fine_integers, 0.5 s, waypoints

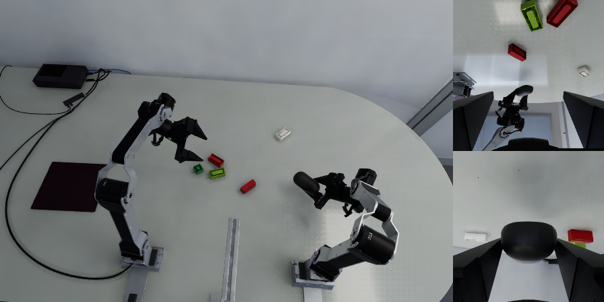R 296 -300 82, 48 57 -67, -78 63 -3, 59. L 341 117 216, -2 -74 -68, 100 -3 0, 87. Camera -122 13 955, 53 2 -85, 8 -100 2
29557,-29979,8191,-10259,21073,4207,5913,34085,11735,21564,17564,17093,-7693,8734

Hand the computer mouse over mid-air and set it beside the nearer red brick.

28526,-31085,2055,-9917,21242,4332,1764,34085,11735,21564,17408,17138,-7705,8780
